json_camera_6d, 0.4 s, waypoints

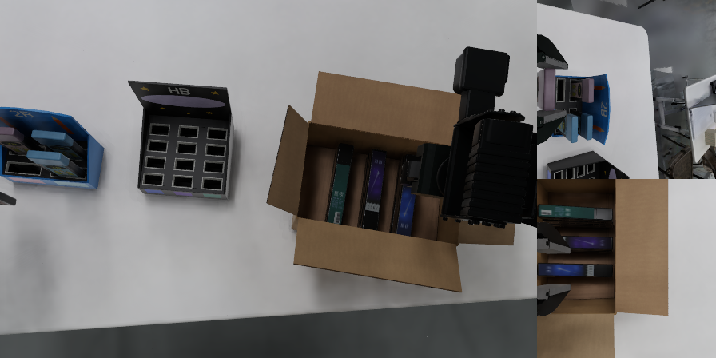R 204 0 672, 2 4 100, 99 16 -3, 35. L -370 0 604, 5 -52 85, 100 8 -1, 45. Camera 803, 0 -24 -97
{"right": {"position": [0.204, 0.000, 0.672], "rotation": [0.162, -0.986, 0.039, 0.987, 0.161, -0.027], "gripper": 0.035}, "left": {"position": [-0.370, 0.000, 0.604], "rotation": [0.066, -0.849, -0.524, 0.997, 0.083, -0.008], "gripper": 0.045}}

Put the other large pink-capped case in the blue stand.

{"right": {"position": [0.204, 0.005, 0.688], "rotation": [0.163, -0.986, 0.045, 0.986, 0.162, -0.029], "gripper": 0.034}, "left": {"position": [-0.368, 0.001, 0.626], "rotation": [0.065, -0.850, -0.524, 0.996, 0.084, -0.014], "gripper": 0.032}}
